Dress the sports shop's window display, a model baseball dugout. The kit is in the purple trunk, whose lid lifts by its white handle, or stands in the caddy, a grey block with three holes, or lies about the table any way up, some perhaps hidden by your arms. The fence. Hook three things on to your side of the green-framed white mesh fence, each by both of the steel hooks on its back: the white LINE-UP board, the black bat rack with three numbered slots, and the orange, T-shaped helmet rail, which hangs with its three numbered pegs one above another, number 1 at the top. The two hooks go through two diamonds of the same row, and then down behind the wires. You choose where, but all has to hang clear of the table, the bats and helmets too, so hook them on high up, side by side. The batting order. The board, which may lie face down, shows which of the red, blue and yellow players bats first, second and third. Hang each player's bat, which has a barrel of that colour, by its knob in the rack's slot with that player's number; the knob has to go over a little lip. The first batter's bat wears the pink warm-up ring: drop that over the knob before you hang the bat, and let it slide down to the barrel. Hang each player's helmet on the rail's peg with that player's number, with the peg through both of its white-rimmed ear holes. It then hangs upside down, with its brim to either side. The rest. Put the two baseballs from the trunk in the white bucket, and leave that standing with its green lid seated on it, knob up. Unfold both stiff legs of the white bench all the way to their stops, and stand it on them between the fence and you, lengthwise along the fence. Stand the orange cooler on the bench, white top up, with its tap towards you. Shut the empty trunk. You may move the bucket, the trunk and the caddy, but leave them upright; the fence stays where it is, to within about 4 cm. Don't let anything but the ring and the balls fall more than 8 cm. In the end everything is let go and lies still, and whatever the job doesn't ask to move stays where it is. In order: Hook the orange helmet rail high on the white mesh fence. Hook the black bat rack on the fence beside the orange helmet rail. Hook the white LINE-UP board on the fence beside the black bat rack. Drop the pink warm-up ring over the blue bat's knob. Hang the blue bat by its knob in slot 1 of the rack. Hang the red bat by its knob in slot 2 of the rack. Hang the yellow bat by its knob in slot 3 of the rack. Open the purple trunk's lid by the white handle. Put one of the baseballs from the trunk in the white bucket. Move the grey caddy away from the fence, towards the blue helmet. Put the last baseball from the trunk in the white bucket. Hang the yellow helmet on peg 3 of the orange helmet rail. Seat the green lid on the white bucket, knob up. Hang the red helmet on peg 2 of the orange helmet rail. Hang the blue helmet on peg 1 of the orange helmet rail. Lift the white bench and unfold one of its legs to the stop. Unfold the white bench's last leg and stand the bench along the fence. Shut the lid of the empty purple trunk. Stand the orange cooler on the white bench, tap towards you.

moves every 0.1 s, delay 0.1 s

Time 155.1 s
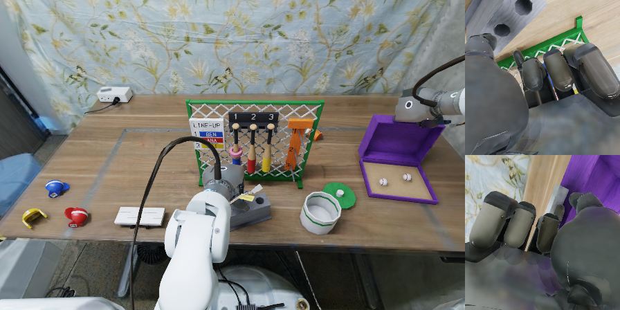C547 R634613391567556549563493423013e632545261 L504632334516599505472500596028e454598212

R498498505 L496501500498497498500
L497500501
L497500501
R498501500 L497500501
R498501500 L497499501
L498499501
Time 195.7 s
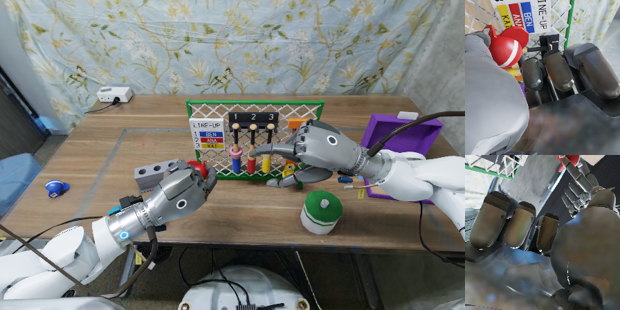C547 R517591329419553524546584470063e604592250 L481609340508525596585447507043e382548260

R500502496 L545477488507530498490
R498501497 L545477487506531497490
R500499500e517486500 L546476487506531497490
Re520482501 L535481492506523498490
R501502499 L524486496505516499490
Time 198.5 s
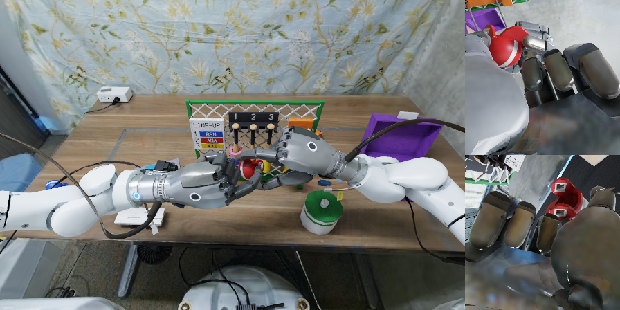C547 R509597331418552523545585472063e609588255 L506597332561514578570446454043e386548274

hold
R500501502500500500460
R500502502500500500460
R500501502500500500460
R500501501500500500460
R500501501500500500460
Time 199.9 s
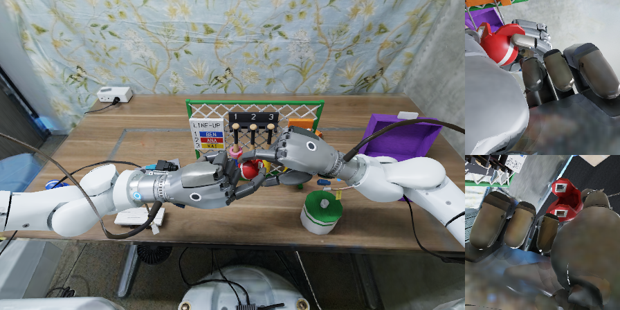C547 R509598332418552523545585472042e608588256 L506597331561513578570445454064e386548274

L498501501
hold
L496499497
L494499493
L482501480499497498500
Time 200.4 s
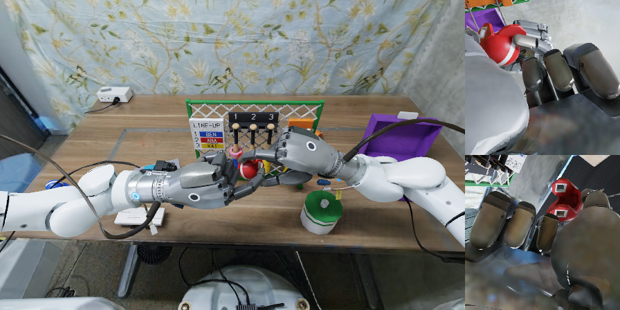C547 R509598332418552523545585472042e608588255 L505597331561514578571446454065e386548272

L472503469498494496500
R507502497505505496490 L463521473493484490500
R515505494509510493490 L461535484489475484500
R524510488513515489490 L462546485487473483500
R529513485516519486490 L465545483488475484500
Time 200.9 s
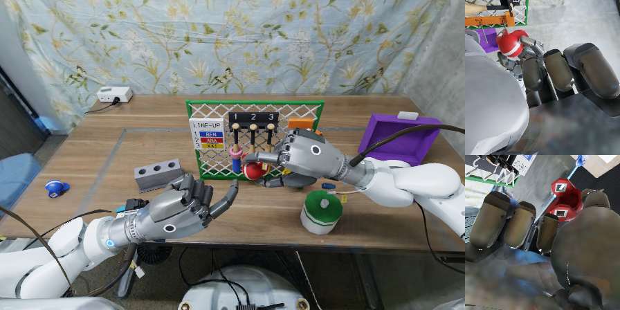C547 R513599331424554536548584476042e610587247 L489602323541510591569431477065e385554262

R534515486520519486490 L471537487490479488500
R536516489521518486490 L476528491492483491500
R536518499521516487490 L468521499492480491500
R535520505522515487490e492491461 L460521502490475491500
R531522519519518487490e488498474 L452518506488472494500
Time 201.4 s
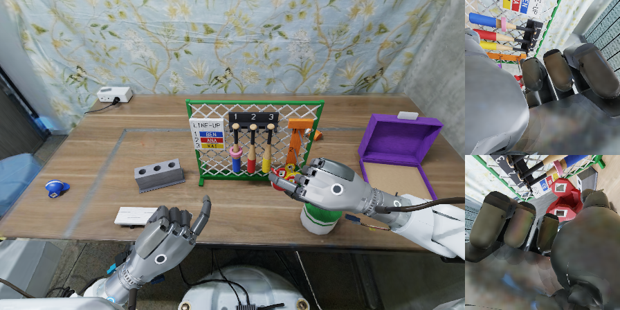C547 R529608330455548575564577490042e611582218 L474618320509521597555417513065e391571245

R525524526515520488490 L446514512486472497500
R515519522509515492490 L444509516486472498500
R508513515505510496490 L446507515486473498500
R504506508503505498490 L446508515486473498500
R501502503 L447507516486474498500e503496475
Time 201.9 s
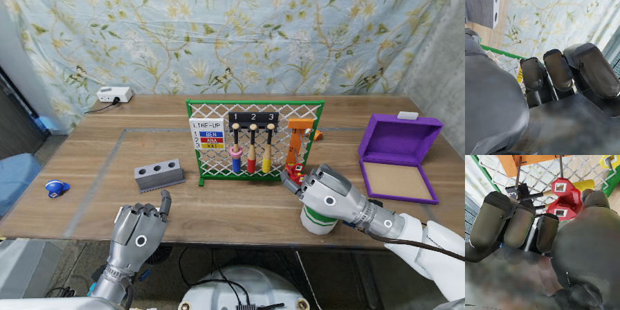C547 R539617340483535592572568487041e605584211 L444626326461547579530425559065e392572228

Re506497503 L448507517486474499500e506499473
Re507496503 L445505516487473499500
L445504519487473499500
R500502498 L447504520487474498500
R500501499 L449502523488479497500e501504506
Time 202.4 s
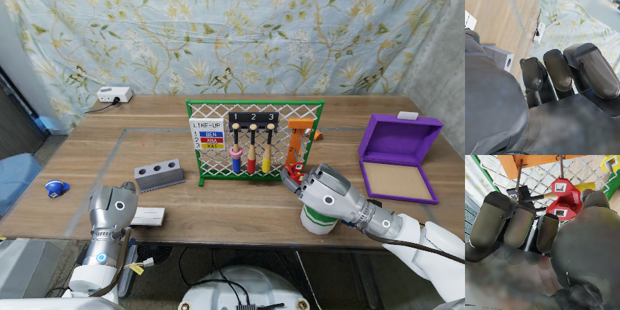C547 R539616341484535592572568487041e605584211 L417633333434565538495445584065e393571224

L449502526488482496500e496499514
L448500528488486496500
L450499531489489496500
L450498533489491496500
L448500532488491495500
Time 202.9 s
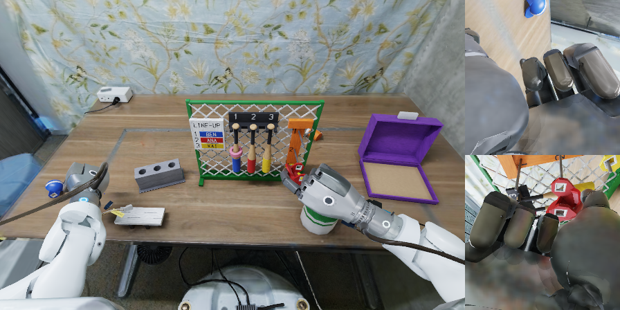C547 R539616340484535592573568487041e606583211 L392638344436576503469469590065e390568233

Re506497503 L447499532489491496500
Re506496503 L447497534490491496500
L446500532488490495500
L444500532488490495500e505506536
L456499526492492497500e506508530
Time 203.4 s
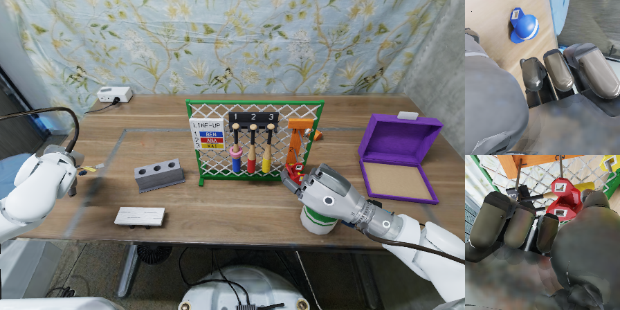C547 R539616340484535592573568487041e607583212 L367642357445580476453495588065e387565247

L470500518495494498500
L487501508497497498500
L496502502
hold
hold
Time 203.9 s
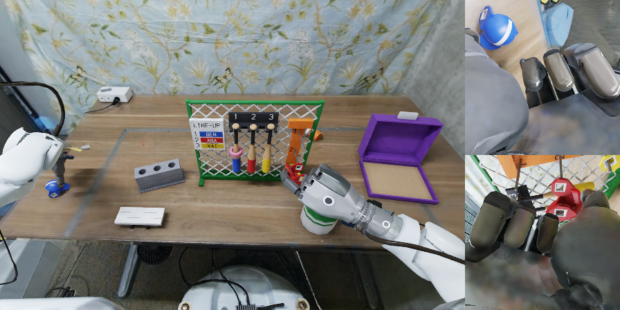C547 R539617340484535592573568487041e607583212 L360641362448580470448499586065e388566254

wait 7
R500501501501502499490 L498502499
R500503502503503498490 L497504498
R499502504502502499490 L496504498
R500502506 L497505498500500501500
R501500508 L497504499
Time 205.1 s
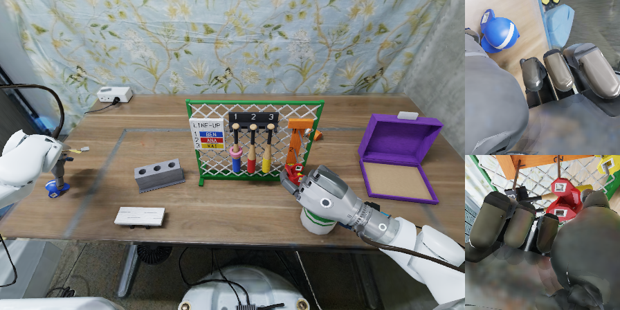C547 R539618341486533593573567487041e606583211 L359643361449580469448500585065e388567254

R501500509 L498504499
R500500509 L497502499
R500499508 L497502499
R500499508 L496503499
R501500509 L496503499500499501500
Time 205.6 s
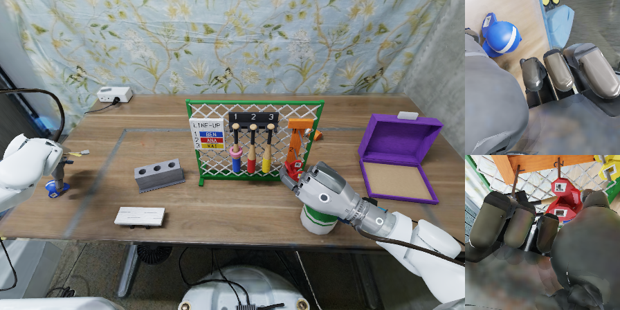C547 R539618345487533593573567487041e605585214 L358645360448580469448499586065e389567254

R501500509 L497503499
R501500508 L497503499
R500500509 L496503499
R500500508 L496503499
R500499508 L497504499
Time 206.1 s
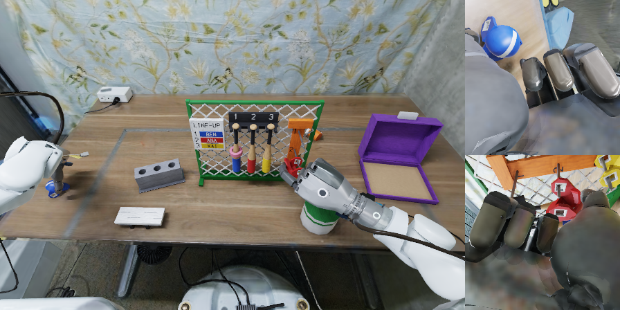C547 R539619348487533593573567487041e605587217 L356646360448579468447499585065e389568254

R500499509 L497504499
R500499508 L497503499
R500500508 L497503499
R500500509 L497504498
R501500509 L498504498
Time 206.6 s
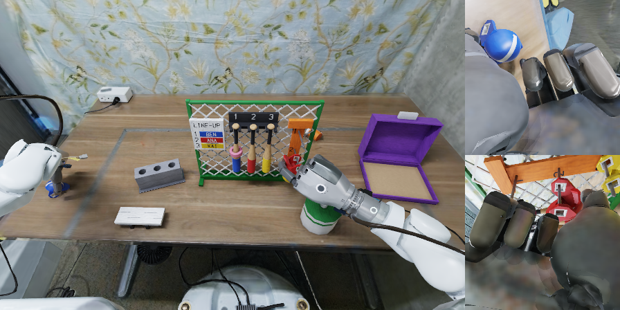C547 R539619351487533593573567487041e605588220 L355648359448579468447499585065e389568253

R501499509 L498504498
R500500509 L497504499
R500499508 L497504498
R500499508 L498503498
R500499508
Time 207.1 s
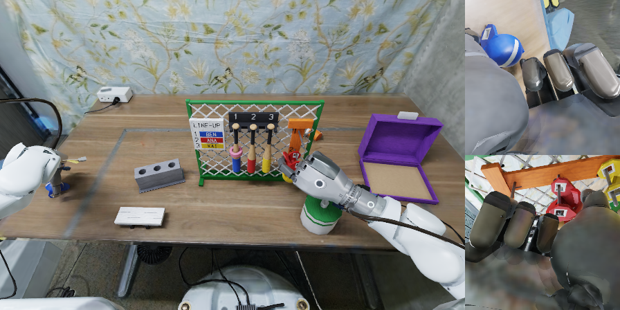C547 R540620354487533593573567487041e605589223 L354649358448579468447499585065e389568253

R500499508
R500500508
R500501508
R499501507
R499500504
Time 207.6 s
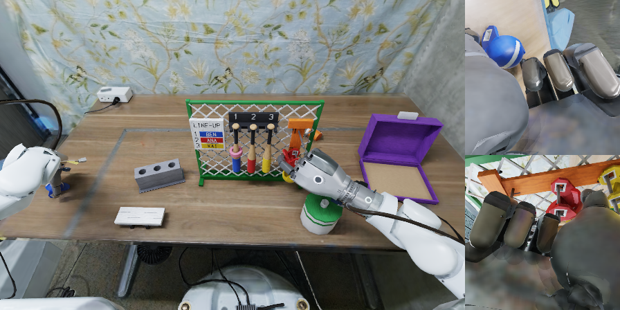C547 R540620358487533593573567486041e604590225 L354650358448579468448499585065e389569253

R499500502
hold
hold
R500499501500500500527 L499499501500499501460
R500499501500500500527 L499499502500499501460
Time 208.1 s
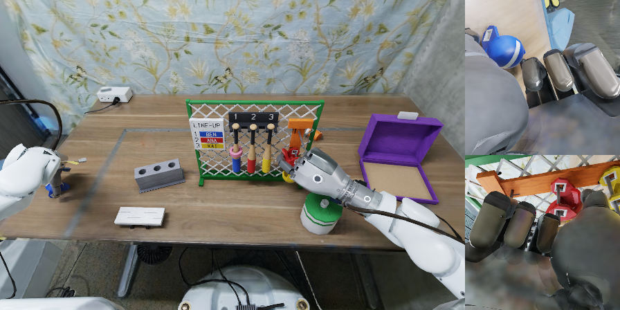C547 R540620358487533593573567487041e604590226 L354650358448579468447499585044e390569253

R500499501500500500524 L500500501500500500460
L500500500500500500460
L500500500499500500460
hold
hold
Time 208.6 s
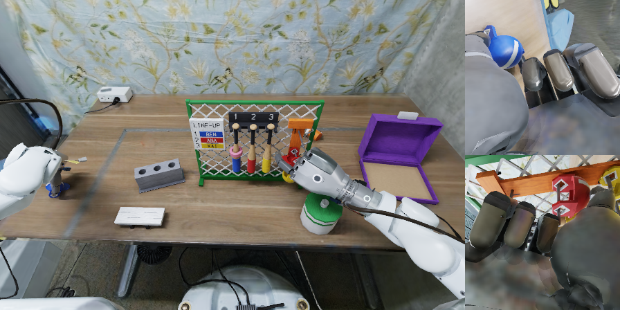C547 R539620358487533593573567487063e604590226 L354650359448579468447499585043e390569253

hold
hold
R501499496 L500492500
R502498492 L500483500
R503494477 L509468500502501496490
R504489465 L518459499503501492490
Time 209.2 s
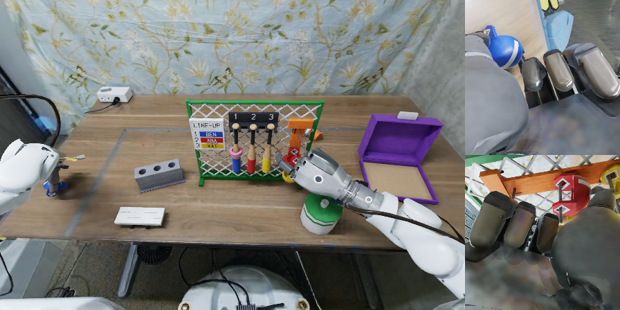C547 R540619356487533593573567487063e604589223 L354646358449579467447501585043e388567252

R497482458499499503500 L535464496505501485490
R490477456499499505500 L548474494507501480490
R485474456498499507500 L554481490507501478490e501504468
R484473456498499507500 L553481491507501477490e505512468
R484473457498499508500 L553481490507501476490
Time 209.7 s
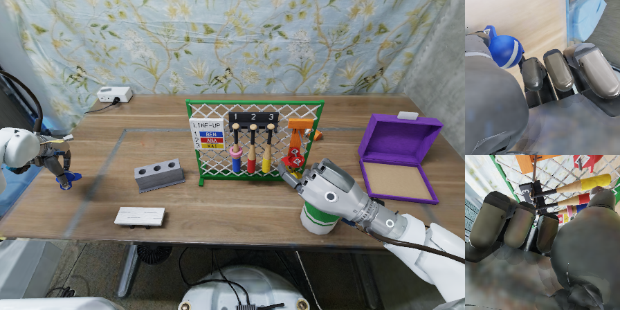C547 R536607335483533593567573487063e606580206 L378634354480595476450512586043e386562240

R483473458497499509500e500474468 L551480491508501477490
R476474461497498513500e497480473 L552480491508501477490
R469476464497497516500 L553481490507500477490
R460484480495492520500 L553481491507500477490
R454489496493487523500 L554482491507501476490
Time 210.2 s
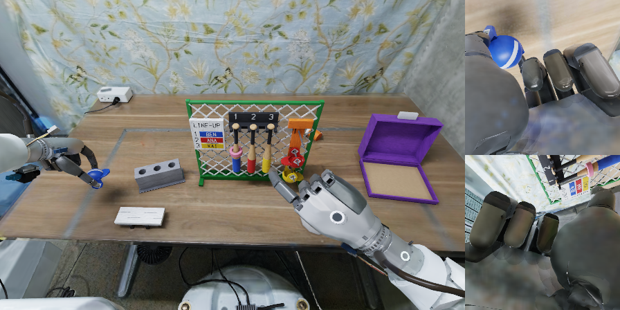C547 R523594319469532590548587485063e604575197 L406626349521597487458521588043e393571227

R463495508495487517500 L553482490507501476490
R474499511497489511500 L552483490507500477490
R487501508498494505500 L553483490507500477490
R495501503 L554484489507501477490
Re506498504 L554484489507501477490
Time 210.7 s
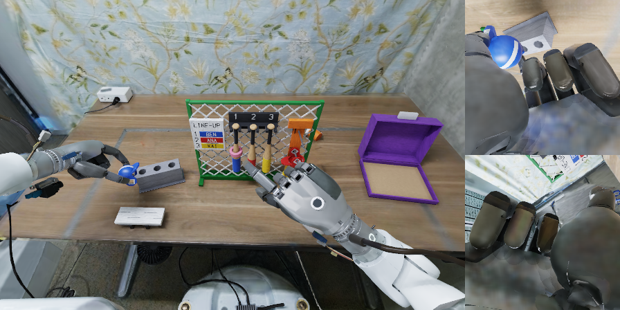C547 R513593322452530582534593485063e602583206 L430618345555583496467526591043e403580218

Re507497503 L555486489506501476490
L556486488506501476490
L557486488506501476490
L557486488506501476490
L557486488506501476490e528508487
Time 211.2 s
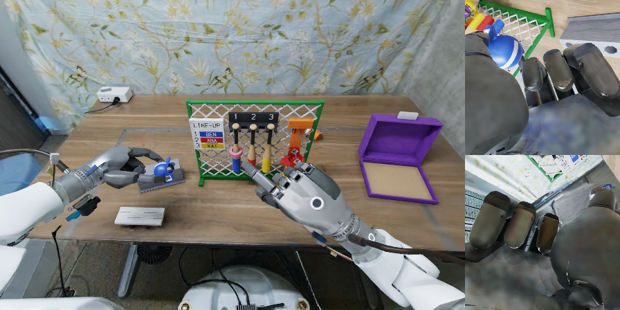C547 R512593322451530582534593485063e604583207 L460610339586550504481525595043e420588209

L557487488506501475490e528507489
L557488487505502475490
L558489487505502475490
L557488488505501476490
Re506497504 L558487488505501475490
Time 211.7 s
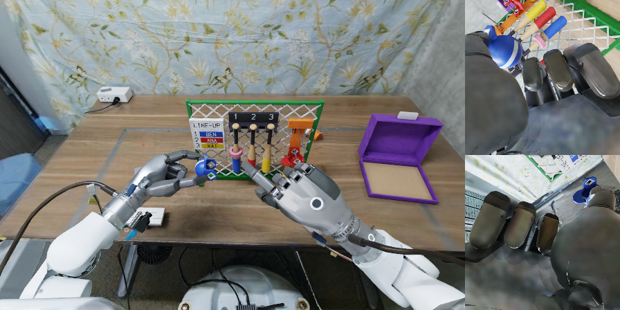C547 R512593322451531582534593485063e604582207 L485603334599515506491520597043e433592205

Re507497504 L558486489506501475490
L545490492504501481490
L531493495502501487490
L514496498501500493490
L505498500
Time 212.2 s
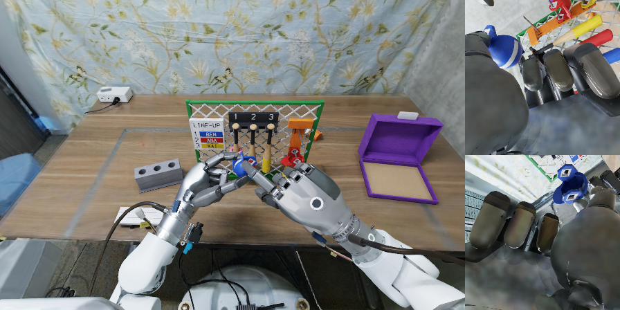C547 R512593322451531582534593485063e605582208 L507598330598482504499515599043e448596208

hold
L499498501
hold
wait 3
R497503508501500499500
R494505513502499498500
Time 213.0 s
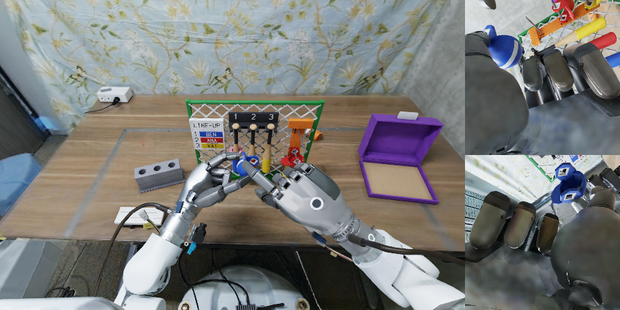C547 R512593322451531582534593485063e605583209 L507598330598482505498515599043e449596208

R494504515502498498500
R495503512
R495503509
R495503507
R495502506
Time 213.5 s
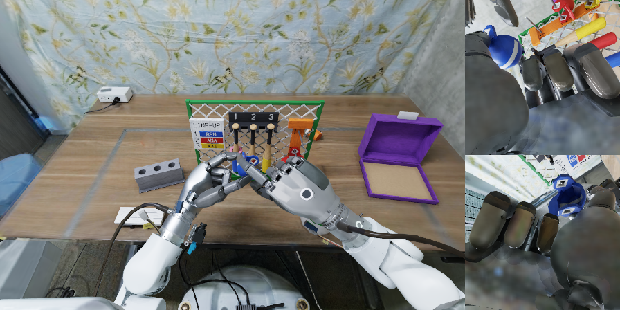C547 R510595328451530582536593488063e605586215 L507598330598482505498515599043e449596208

R496502506
R496502506e502503509
R496502505e502502509
R497501503
hold
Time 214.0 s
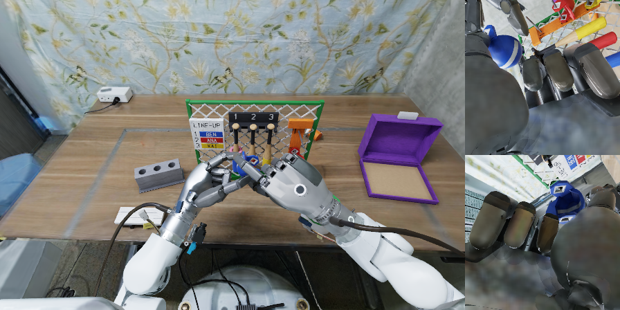C547 R508596330451530582536593488063e604588218 L507598330598482505498515599043e449596208

hold
hold
hold
R500500500500500499460
R500500500500500499460
R500500499500500500460
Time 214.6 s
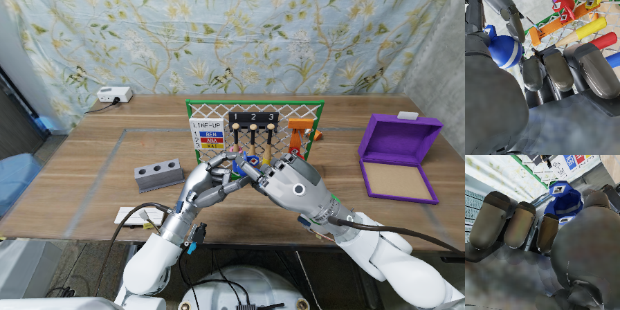C547 R508596331451531581536592487041e604588218 L507598330598481505498514599043e449596208

R500500500500500500461
R500500500500500500461
R500499500500500500461
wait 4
L500501500500500500529
L500501500500500500529
L500501500500500500524
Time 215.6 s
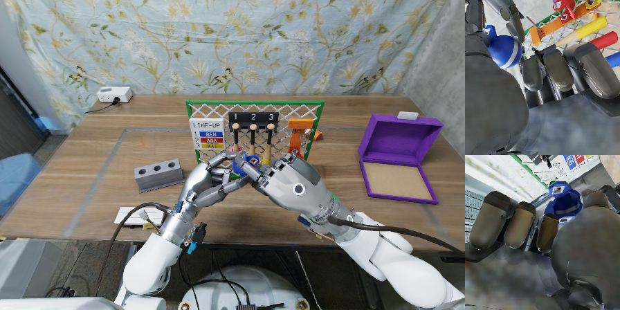C547 R508596331451530581536592488041e604588219 L507598330598481505498514599054e449596208

L500500500500500500505
hold
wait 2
L495501500
L491502500
L475506500500500502500
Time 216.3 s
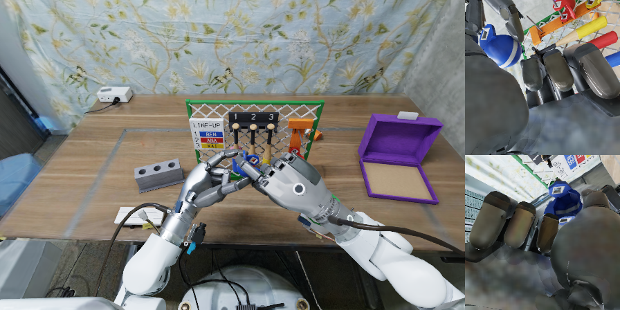C547 R508596331451530582536592488041e606587219 L505598330598481505498514599068e446596208

L462510499500501503500
R508501500500498491490 L453519501502501514500
R516502501501495482490 L452526502503502524500
R526494503502495472490 L449526504503502528500
R531488506502496466490 L450524505503502529500
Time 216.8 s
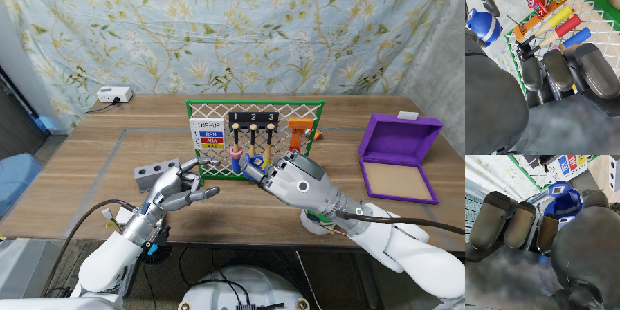C547 R513598331455542579556582488041e614579223 L485608330600507501498512599068e433594209

R536486509503497463490 L450524504503502529500
R540490512503498462490 L450524504503503529500e460485506
R545502516503497465490 L450525503503503529500e463484507
R547511520503496468490 L451525503503503529500
R539513518501498476490 L451525503503502528500
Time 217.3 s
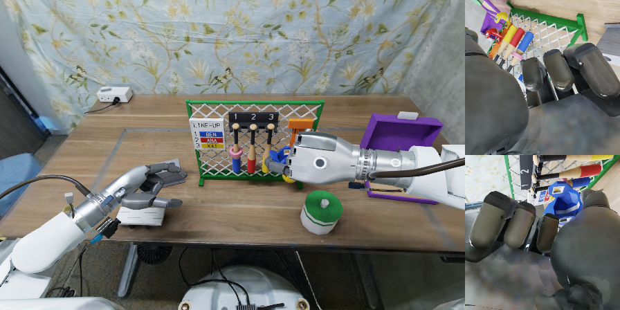C547 R530598336480559578591540493041e630559232 L464619331586551498499506600068e417588212

R527506515501499484490 L451525503503502528500
R513501507501499492490 L451525503503502528500
R505499504e498507502 L451524503503503528500
R501499502e497513499 L451523503503503527500
R499498501 L452523504503502527500
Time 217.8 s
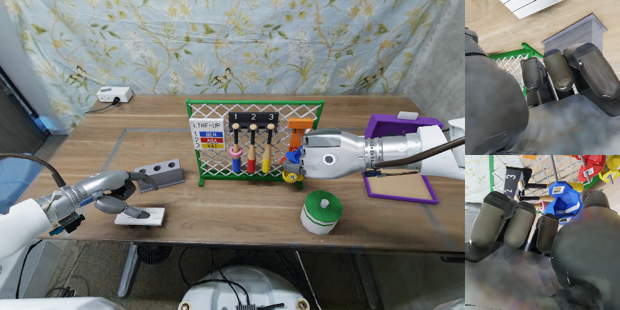C547 R540601340491561579598521495041e632552238 L438634332547588498502501600068e407582214

R499498501 L463518503502501521500
L476510502502501514500
L489503501501501507500
Re498507499 L497500500
Re498507499
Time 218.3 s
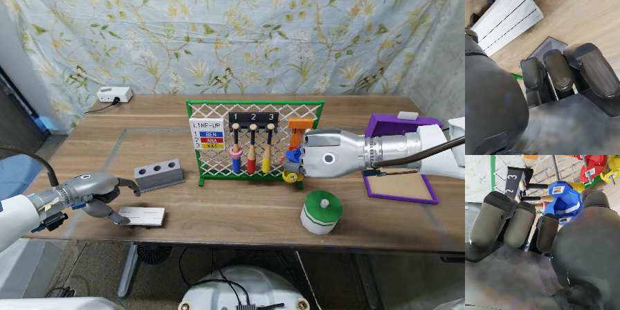C547 R540601341491561579598521495041e632554239 L427640333526596499504500600068e404580214

hold
hold
hold
R502501502499499499490 L500502500
R504503504498499498490 L501505500
R504502505 L501505500
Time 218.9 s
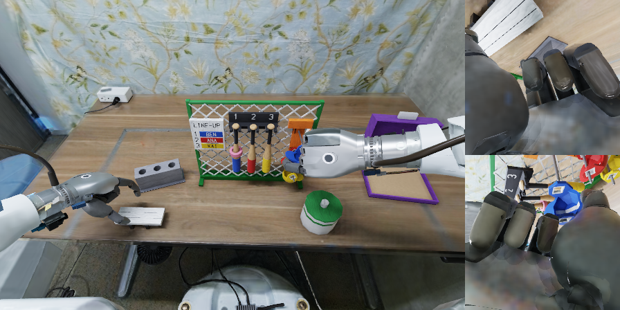C547 R540601341490562578598520496041e631555240 L427640333526597499504500600068e404580214

R502501505 L501505500
R501501506e497509507 L501506500
R501501507e496512506 L502506499
R501501508 L503506499
R501501508 L503506500
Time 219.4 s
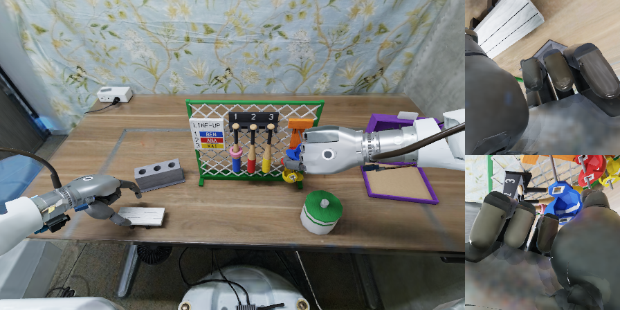C547 R540602343491562578598519496041e631556242 L427642333526597499504500600068e404580215

R501501507 L502506500
R500500507e497508507 L502506500
R500501507e496510508 L502506499
R500500507 L503505499
R501500507 L503505499500500499500
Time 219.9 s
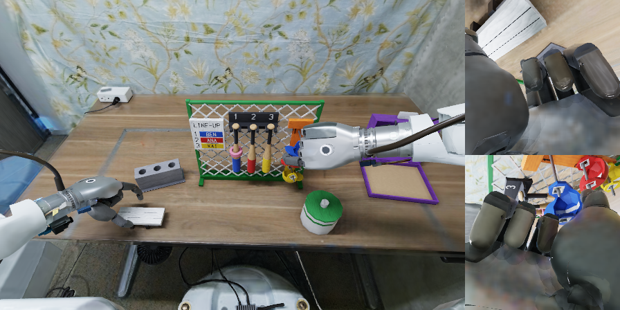C547 R540602347491562578598519496041e630558246 L427645333526597499504500600068e405581215

R501501507 L502506500
R501501506e497507507 L502506500
R500501507e496509507 L502506500
R500501508 L503507499
R500500507 L503506499
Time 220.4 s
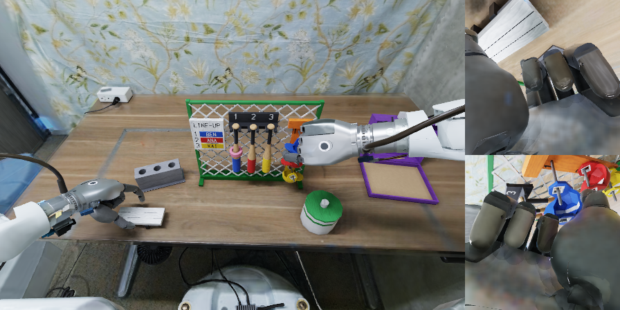C547 R541602350491562578598519496041e630560248 L428647333526597499504500600068e405582215

R501501506 L503506499
R501501507 L502506500
R501501507e497506507 L502506500
R500501507e496507507 L503505500
R499500507 L503506500500501499500
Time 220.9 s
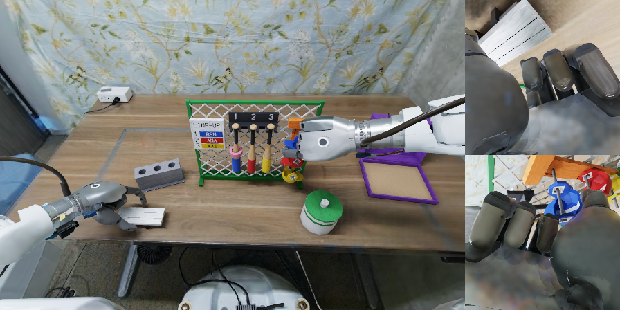C547 R541603353491562578598519496041e629561251 L428649333526597499504500600068e406582216

R500500507 L502506499
R501501507 L501504499
R501502507
R501501506
R501502506
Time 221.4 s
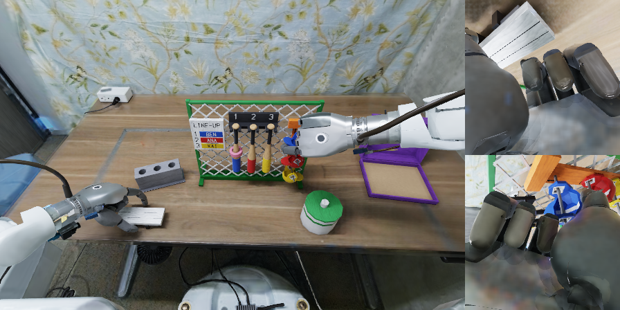C547 R541603356491562578598520496041e628562254 L429651333527596499504500600068e406583216

R501503507
R500503506
R500501503
hold
hold
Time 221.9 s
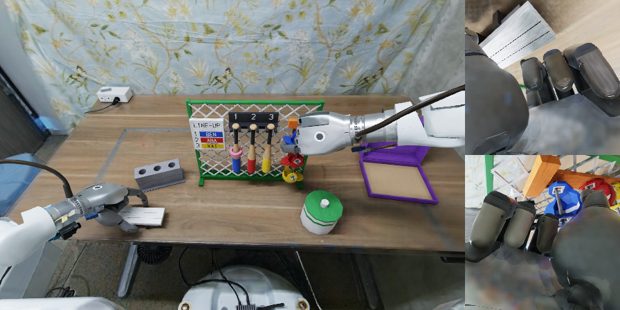C547 R541604358491562578598519496041e628562255 L429651333527596499504500600068e406583216

hold
R500500500499500500527 L500500500500500500460
R500500500499500500527 L500500500500500500460
R500499501500500500524 L500500500500500500460
R500500500500500500505 L500500500500500500460
